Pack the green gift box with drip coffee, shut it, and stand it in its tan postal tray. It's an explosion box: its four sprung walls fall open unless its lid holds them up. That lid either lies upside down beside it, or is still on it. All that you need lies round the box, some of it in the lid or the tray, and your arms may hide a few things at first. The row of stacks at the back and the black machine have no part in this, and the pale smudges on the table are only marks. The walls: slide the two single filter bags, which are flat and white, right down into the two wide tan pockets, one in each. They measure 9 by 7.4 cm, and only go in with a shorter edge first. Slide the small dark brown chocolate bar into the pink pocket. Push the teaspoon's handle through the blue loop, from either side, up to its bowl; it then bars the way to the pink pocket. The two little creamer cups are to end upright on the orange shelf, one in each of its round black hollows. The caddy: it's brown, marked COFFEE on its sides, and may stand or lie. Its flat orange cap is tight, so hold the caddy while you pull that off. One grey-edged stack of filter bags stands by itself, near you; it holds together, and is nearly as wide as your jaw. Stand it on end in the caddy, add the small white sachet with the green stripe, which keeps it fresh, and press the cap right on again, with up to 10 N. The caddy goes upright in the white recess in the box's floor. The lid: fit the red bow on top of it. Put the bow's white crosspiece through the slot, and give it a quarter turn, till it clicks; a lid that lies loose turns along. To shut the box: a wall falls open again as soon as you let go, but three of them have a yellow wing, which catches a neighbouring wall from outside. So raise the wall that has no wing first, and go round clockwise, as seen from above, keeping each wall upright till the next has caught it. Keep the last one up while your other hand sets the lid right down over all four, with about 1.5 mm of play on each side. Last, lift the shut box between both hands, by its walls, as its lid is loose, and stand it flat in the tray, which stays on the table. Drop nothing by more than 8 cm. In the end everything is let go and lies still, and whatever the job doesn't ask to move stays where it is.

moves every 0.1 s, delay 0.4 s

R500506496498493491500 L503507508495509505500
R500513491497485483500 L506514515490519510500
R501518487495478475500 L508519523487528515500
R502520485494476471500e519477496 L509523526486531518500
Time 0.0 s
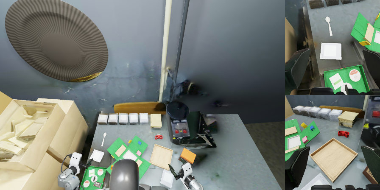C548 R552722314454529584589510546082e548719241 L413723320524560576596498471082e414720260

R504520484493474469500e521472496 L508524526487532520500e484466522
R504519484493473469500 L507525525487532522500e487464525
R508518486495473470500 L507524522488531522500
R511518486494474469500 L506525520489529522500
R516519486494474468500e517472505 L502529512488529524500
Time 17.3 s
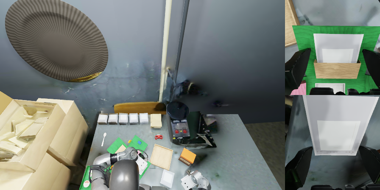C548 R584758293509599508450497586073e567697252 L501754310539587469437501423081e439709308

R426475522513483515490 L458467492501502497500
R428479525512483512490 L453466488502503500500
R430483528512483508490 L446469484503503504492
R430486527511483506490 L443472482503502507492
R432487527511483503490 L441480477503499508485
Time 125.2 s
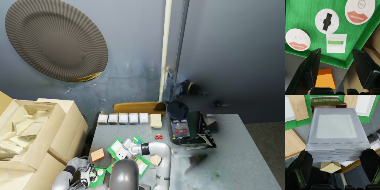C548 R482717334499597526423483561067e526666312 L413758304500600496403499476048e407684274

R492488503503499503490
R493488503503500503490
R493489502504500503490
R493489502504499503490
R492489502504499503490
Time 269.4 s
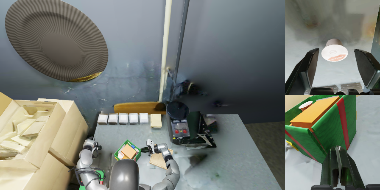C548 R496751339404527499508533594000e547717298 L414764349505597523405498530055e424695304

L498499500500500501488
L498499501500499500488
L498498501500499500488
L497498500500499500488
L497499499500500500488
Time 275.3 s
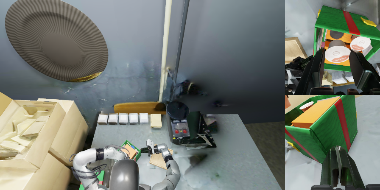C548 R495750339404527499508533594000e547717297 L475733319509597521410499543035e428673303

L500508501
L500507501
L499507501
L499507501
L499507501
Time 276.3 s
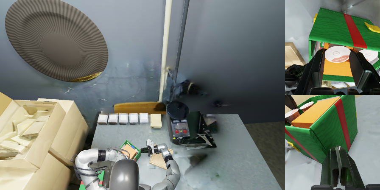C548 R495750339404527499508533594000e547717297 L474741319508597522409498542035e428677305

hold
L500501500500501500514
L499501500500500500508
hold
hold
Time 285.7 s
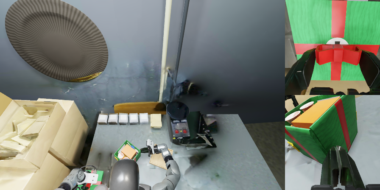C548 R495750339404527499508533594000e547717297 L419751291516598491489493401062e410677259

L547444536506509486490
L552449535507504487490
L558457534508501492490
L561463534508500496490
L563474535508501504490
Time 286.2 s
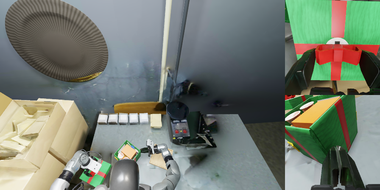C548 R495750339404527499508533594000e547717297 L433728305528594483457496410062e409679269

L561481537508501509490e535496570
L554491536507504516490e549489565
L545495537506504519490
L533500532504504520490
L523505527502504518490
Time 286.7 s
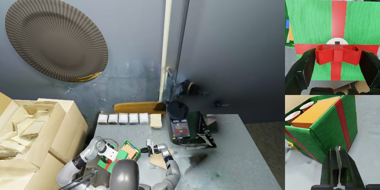C548 R495750339404527499508533594000e547717297 L462716319529595487449504414062e416679290

L514507522501503514490
L511509518502504511490
L506504512502502506490
L502497508503501502490
L500493506504500500490
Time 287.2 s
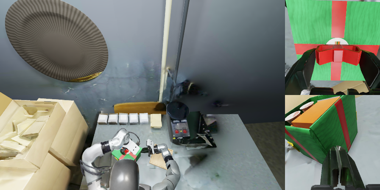C548 R495750339404527499508533594000e547717297 L480718329501599488441491420062e438674309

L501492504504501499490
L501492504504501499490
L501492504503500500490
L502492504503500500490
L502492505504500500490
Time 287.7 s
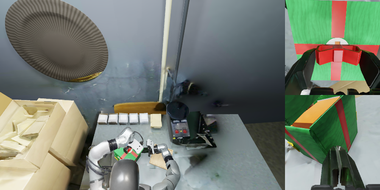C548 R495750339404527499508533594000e547717297 L481721331496599487440487421062e444674310

L502491504504501499490
L502491504503501499490
L502492504503501499490
L502492504503501499490
L502492503503501500490
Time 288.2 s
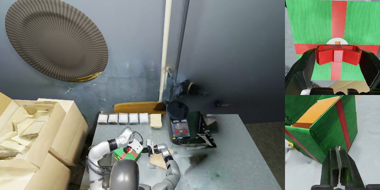C548 R495750339404527499508533594000e547717297 L481721331495599487440487421062e444674310

L502492503503501500490
L503498503504501499490
L504504504504501498490
L504507504504501498490
L502506504503500499490
L502504504503500499490e503491497
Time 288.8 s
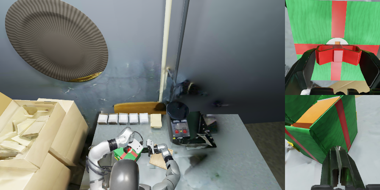C548 R495750339404527499508533594000e547717297 L481722331495599488440487421062e444674310

L501504504503501500490e504489497
L502500502
L502497503
L499493504503500499490
L496492504503500499490
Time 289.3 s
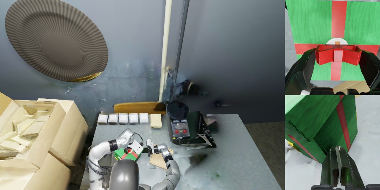C548 R495750339404527499508533594000e547717297 L481727331496599489440488421061e444675311

L493492503503501499490
L493493502503501499490
L495496502504501496490e492489493
L498499503505502493490e490491493
L498501503504501491490
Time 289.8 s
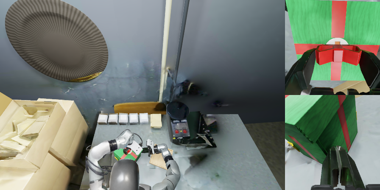C548 R495750339404527499508533594000e547717297 L479728331496599488440488421061e443673310

L499502503504501491490
L499502503504501491490
L499502503504501491490
L502500504504501494490
L504499504503501497490
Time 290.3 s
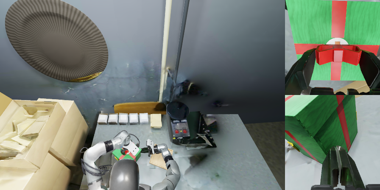C548 R495750339404527499508533594000e547717297 L477730331505599490439495421061e438673308

L505499504
L504500505503501499490
L503498505503501500490
L503499505503501500490
L503499505503501500490
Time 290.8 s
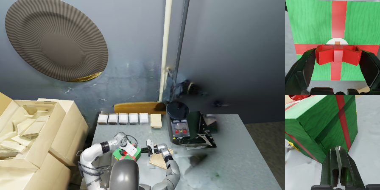C548 R495750338404527499508533594000e547717297 L477732330513599490439500421061e434675307

L502501506503501499490
L502499505503501499490
L502496505504501499490
L502496505504501499490
L502496505503501499490
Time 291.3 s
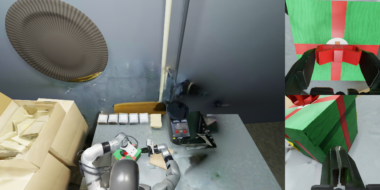C548 R495750338404527499508533594000e547717297 L477735330513599489439499421061e435676308

L502496505503501500490
L502496505503501500490
L502496505503500500490
L502496505503500500490
L502496505503500499490
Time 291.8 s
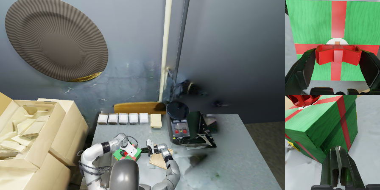C548 R495750339404527499508533594000e547717297 L477735330513599490439500421061e435676308

L503496505503501499490
L503496505503501499490
L502496505503501499490
L502496505503501499490
L502496505503501499490
R511498505500500500514 L502496505503500499521
R522496509501501500505 L502496505503500499521
R529495509505507501506 L502497504503500500517
R530494506509513502500 L501496503
R529492499511518501516 L500482503
R526489495512520500513 L499466503
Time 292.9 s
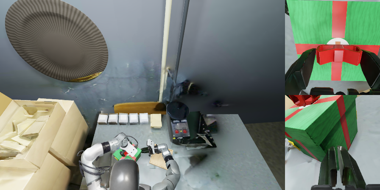C548 R498750339404527498508534594007e549717295 L477735331513599491439501421079e435676308

R520488487510520496521 L496460501507504498500
R514487482509519492515 L495464498511507496500
R502488474505515488522 L493469494515510495500
R491490470501512486515 L493471494518512495500
R479494466497509484516 L490471491522515495500
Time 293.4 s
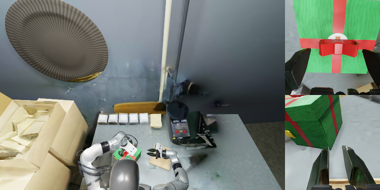C548 R513751336409530527534523591026e559713284 L476727332513599494439503421081e432673305

R473498463495508482510 L488471488525518496500
R467502463493505482505 L484473482528524497500
R464507462490504482500 L481477478530529498500
R465511467489503484500 L480486476529532500500
R467514467488501485500 L482493475527533503500
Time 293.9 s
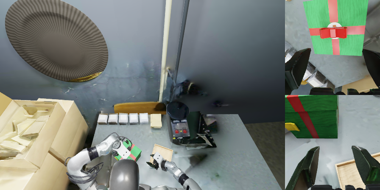C548 R508749321427553543556510582055e567704273 L468714328524595520428531438081e419671290

R474517472489500488500 L483506475523534506485
R479516477490499490500e472534519 L482515476521534509485
R482515483492500492500 L484527480516532512492
R481513487493500492500 L484534483513530514500
R489510491495500494500 L488540488509527515489
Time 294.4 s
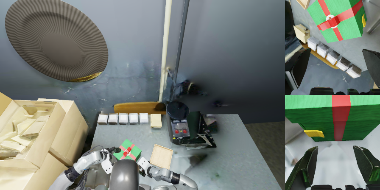C548 R492750313439569540561508579055e562711281 L459709319539582542414549484074e409678270

R497507493496499496500 L488542492508524515489
R503505495 L493547499507522516494e500494507
R500502497 L494551504507521518500e499491517
R500501497 L500549514509520517500
R500501497 L504543523512518516500
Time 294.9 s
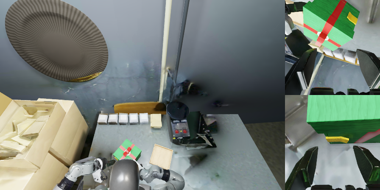C548 R485754309445576534561509578055e552720287 L453723313544580541411533532057e408683262

R500501497 L505536521508511512500
R500501497 L503527520507506509500
R500501498 L502521518506503508500
R500501498 L502521517505503508500
R500501498 L501512512504501505500
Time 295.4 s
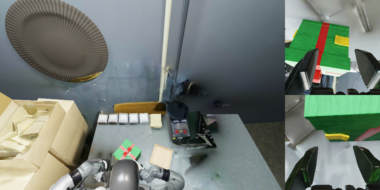C548 R485754309445577534561509578055e552720288 L453745316535586536419508559056e408681274

R500501498 L499504508503500502500
R500501498 L498499504
R500501498 L499499502
R500501498
hold
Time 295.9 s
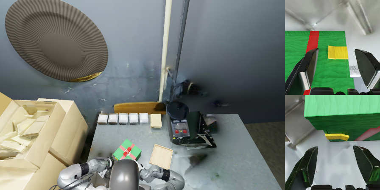C548 R485754309445577534561509578055e552720288 L454753322529587540421498561056e411683285

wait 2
R498502502501501500500 L501503501499500500500
R496504506 L502507502
R496504507 L502507502
R496502508 L502504503
R495500507 L503501504
R495499507 L503501505
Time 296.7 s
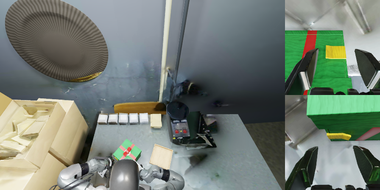C548 R484755308445577533561510579055e551721288 L454754323529587540422498562056e411683286

R495499506 L504500505
R494499506 L504499506
R494499505 L505499506
R496499503 L503499505
R498499502 L502498503
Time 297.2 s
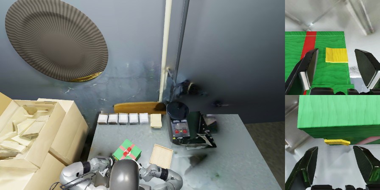C548 R483756311445577534562509578055e549722289 L455755324528588539422498562056e412684288

R498499501501500500460 L501498502500499499460
R498499501501500500460 L502498502500499499460
R498498501501500501460 L501498503500499499460
R498498501501500501465 L501498502500499499465
R498498501501500501465 L502498502500500500465
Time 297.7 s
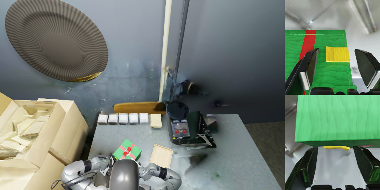C548 R482756312446577534562508578042e548722290 L456755325528588539422498562042e413684290

R498498501501500501465 L502498502501500500466
R498498501 L502498502
R498498501 L502498502
R498498501 L501498503
R498498501 L501498503
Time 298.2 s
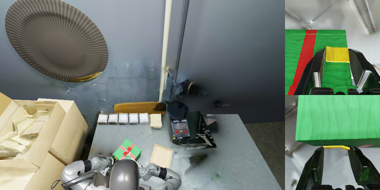C548 R482756312446577534562508578036e548722290 L456755325528588538421499561035e413684290

R498498501 L501498503
R499498501 L501498503
R499498501 L501498503
R498498501 L501498503
R498498501 L501498503
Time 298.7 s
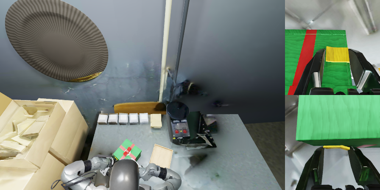C548 R482756312446577535562508578036e548722290 L456755325528588538421499561035e413684290

R498498501 L501498502
R499498501 L501498502
R499498501 L501498502
R498498501 L501498502
R498498501 L501498502
R499499501 L501498502
R499494501 L501493502
R498488500 L501488501
R501483500 L503484501
R504481501500500500490 L505482501500499499490
R506481501 L507482501
R507480502500499500490 L508482501
R505486501 L506488501
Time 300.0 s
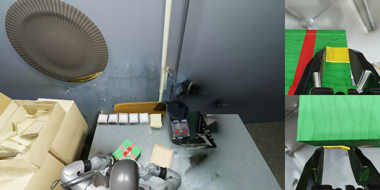C548 R482754311446577535562508578036e548721291 L456753324528588538421498562035e413683289

R502492501 L503493502
R499497501 L501497501
R499497502 L501497502
R499497502 L501497502
R499497502 L501497503
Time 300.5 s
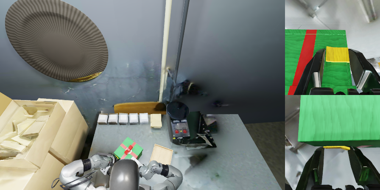C548 R484748311447577534561507579035e550718294 L458747324527588538421499561035e413681289

R499497502 L501497503
R499497503 L501497503
R499497503 L501497502
R499497503 L501497502
R499497502 L501497502
R499497502 L501498503
R499497502 L501498503
R513492504500498501490 L514493502501497499490
R526487505500497502490 L528488501501496499490
R536487506501495502490 L536488501501494499490
R536490506502495502490 L537492501501493498490
R537492509504495501490 L537494502501492498490
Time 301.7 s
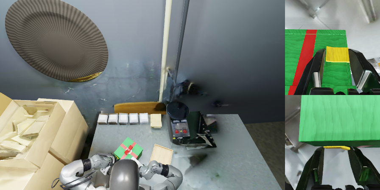C548 R485748311446578533560508580035e552716291 L459747324527589538420499560035e415681291

R537493510504494501490 L537496502501492498490
R537493512505494501490 L537496503501492498490
R537492514506494501490 L538495504501492498490
R537491515506494501490 L538495505501491498490e532515521
R538490516506494501490 L538495505501491497490e533516518
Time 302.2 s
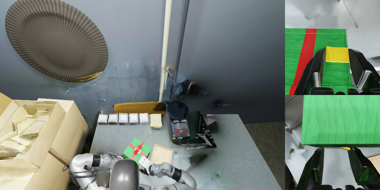C548 R503746310444579526554512583035e565705279 L476745322524589539417498556035e424682302

R538490517507494501490 L538495505501491497490
R539489518508493501490 L538494506502491497490
R540490517507493500490 L539495505501491497490
R540490516507494500490 L539496504501492497490
R539490515506494500490 L538497503500493498490
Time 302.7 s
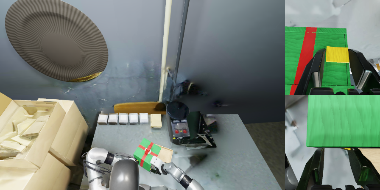C548 R521746311442578521548513587035e569694266 L493744320521589540413498549035e441687312

R535490514506495501490 L535496503500494498490
R526491512506496501490 L526497503500495498490
R521493511506497501490 L521499503500496498490
R518494511505497500490 L519500503500496498490
R516495510505498500490 L517500503500497499490
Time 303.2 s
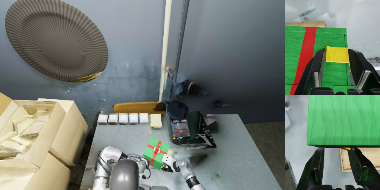C548 R538745313440578517541512590035e569692262 L510744320517588543409498541035e457690314

R514494509504498500490 L514500502e515494496
R509494508504498501490 L510499502e510493497
R507496508504499500490 L508502502500499498490
R506498506504499500490 L507505500
R506499507504499500490 L507505501
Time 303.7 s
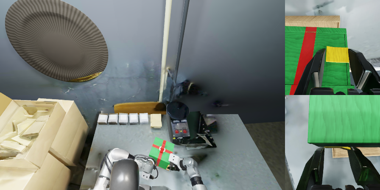C548 R546745314439578516538511592035e569693263 L518744320515588544407498536034e466691312

R506499507504499500490 L507505501
R507499507504499500490 L507505501500499499490
R507499507504500499490 L507505501
R505497507504500499490 L505503501
R503495507503500500490 L503502501
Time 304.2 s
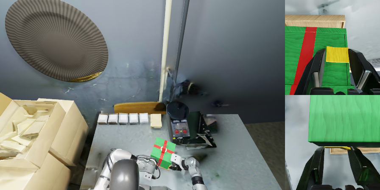C548 R549747315439577515536511593035e569695263 L520745320515588544406498535034e469690311

R501495507503500500490 L502501501
R501495506503500500490 L502501501
R501495506503500500490 L502501501
R501494506503500500490 L502501501
R501495506503500500490 L502501501
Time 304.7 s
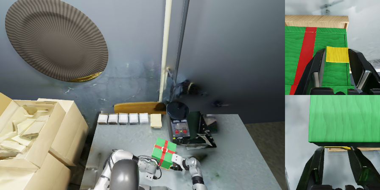C548 R550748315439578515536510593035e569696264 L521746320514588544406498534034e471691310

R501494506503500500490 L502501501
R501495506503500500490 L502501501
R501494506503500500490 L502501501
R501494506504500500490
R501494506504500500490
R501494506504500500490
R501493507504500500490
R501493506504500500490
R500494506503500500490
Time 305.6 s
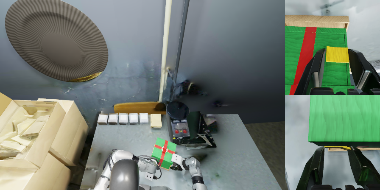C548 R550748315439578515536511593035e569696264 L521747320515589544406499534034e471691310

R500494506503500500490
R500494506503500500490
R500494509505499500490 L500500502501499499490
R501495512506498499490 L500501504503498498490
R501495511506498499490 L500501503503498498490
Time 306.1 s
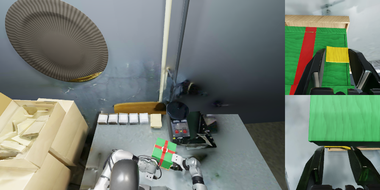C548 R550748315439578515536510593035e569696264 L522747320515589544406499535034e471692310

R501497509505499499490 L501503502
R501499508505500500490 L501505501502500499490
R501501508505500500490 L501506501
R501501508505500500490 L501506501
R501499507504500500490 L501505500
R501497506504500500490 L501502500
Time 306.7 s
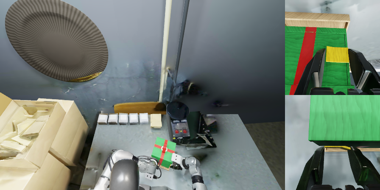C548 R550749316440578516535507594035e569697265 L522748321516587547406500533034e470692310

R501495506504500500490
R501494506503500500490
R501494506503500500490
R501494506503500500490
R501494506503500500490
